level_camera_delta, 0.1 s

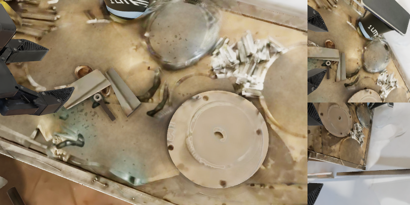R 178 545 -25, 6 60 80, 100 1 -8, 103. L -228 596 233, 41 83 37, 56 9 -82, 74. Camera 707, -11 95 29, 99 12 0

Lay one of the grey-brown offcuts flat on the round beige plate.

L489503514492503516501
